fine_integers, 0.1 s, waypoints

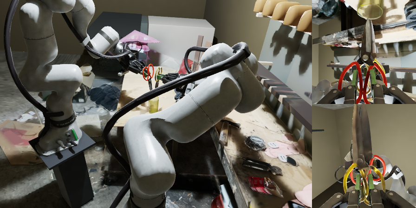R 493 135 237, -33 94 -4, -94 -32 10, 11. L 460 206 240, 17 -88 -44, 96 24 -12, 20. Camera -321 -675 840, 58 60 -56, 72 -70 0
49276,13530,23728,-14493,11401,14975,1057,46045,20553,23962,12646,17528,-9316,1984

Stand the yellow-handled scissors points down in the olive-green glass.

49416,13571,19577,-14526,10881,15096,36,46276,20323,19124,12796,17599,-9149,0
